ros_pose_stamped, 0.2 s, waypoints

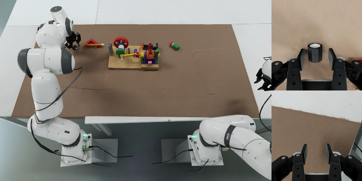R 268 -707 143, 0 -1 -100, -99 -17 0, 42. L 673 489 19, 1 0 -100, 72 -69 1, 49. Camera -179 1 1049, 42 2 -91, 0 -100 -2
right_pose: {position: {x: 0.2679, y: -0.7073, z: 0.1430}, orientation: {x: 0.764, y: -0.645, z: 0.004, w: 0.003}}
right_gripper: {position: 0.0423}
left_pose: {position: {x: 0.6728, y: 0.4888, z: 0.0192}, orientation: {x: 0.919, y: 0.393, z: 0.002, w: 0.002}}
left_gripper: {position: 0.0487}

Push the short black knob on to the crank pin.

right_pose: {position: {x: 0.2677, y: -0.7074, z: 0.1427}, orientation: {x: 0.764, y: -0.645, z: 0.004, w: 0.002}}
left_pose: {position: {x: 0.6718, y: 0.4872, z: 0.0195}, orientation: {x: 0.919, y: 0.395, z: 0.003, w: 0.000}}
left_gripper: {position: 0.0484}
